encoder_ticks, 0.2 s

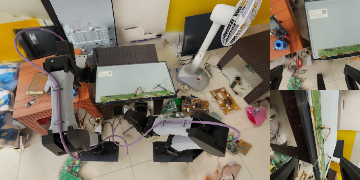R joints 65 70 20 2 51 -44, 226 -23 64, 88 6 -47, 47 -7 88, 62. L joints 12 75 90 -79 5 12, 278 241 260, 46 0 -89, -3 -100 -2, 90. Camera -145 -20 828, 52 3 -85, 1 -100 -3
2788,2847,2280,2074,2624,1546,62,2183,2902,3077,1151,2109,2186,90

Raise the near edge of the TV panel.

2822,3081,2220,2542,2664,1295,62,2183,2902,3077,1151,2109,2186,90
